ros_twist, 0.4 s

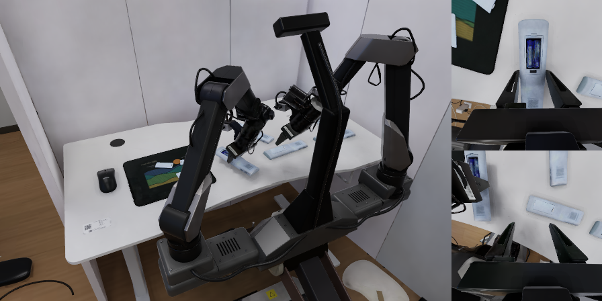R 259 -112 107, 47 20 -86, 35 -94 -3, 67. L 302 57 48, 40 14 -90, 37 -93 2, 49. Camera -472 418 694, 75 -31 -59, -39 -92 0

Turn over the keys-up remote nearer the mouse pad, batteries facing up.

right_twist: {linear: {x: 0.000, y: 0.001, z: 0.002}, angular: {x: 0.00, y: 0.00, z: 0.01}}
right_gripper: {position: 0.068}
left_twist: {linear: {x: -0.007, y: 0.003, z: -0.059}, angular: {x: 0.00, y: 0.01, z: 0.00}}
left_gripper: {position: 0.036}
